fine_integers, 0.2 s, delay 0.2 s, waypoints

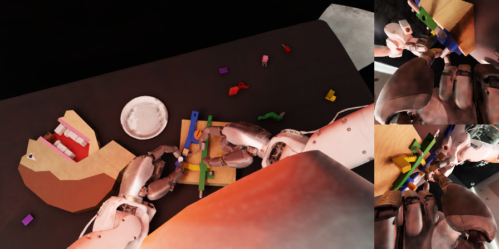R 353 -50 113, 6 78 -62, -96 21 17, 21, tips -51 -78 196, -47 -106 196, -28 -77 96, -8 -81 89, 9 -88 81. L 369 6 80, 6 -93 -35, 100 7 0, 9, tips -49 84 191, -47 101 191, -29 79 95, -10 81 92, 9 87 82. Camera 186 62 801, 34 -14 -93, -37 -93 0
35333,-5004,11275,-14332,19392,8772,2056,-5054,-7784,19554,-4733,-10562,19552,-2811,-7673,9622,-799,-8122,8944,946,-8847,8069,36906,576,7979,14128,15088,-9739,914,-4861,8361,19054,-4734,10139,19082,-2872,7872,9534,-970,8081,9161,876,8748,8155

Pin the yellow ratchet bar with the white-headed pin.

35311,-4982,11265,-14327,19397,8779,2319,-5012,-7860,19521,-4709,-10504,19528,-2805,-7664,9631,-798,-8120,8946,946,-8848,8069,36923,469,7614,14125,15067,-9742,0,-4867,8352,19058,-4729,10128,19076,-2875,7875,9530,-970,8081,9161,876,8748,8155
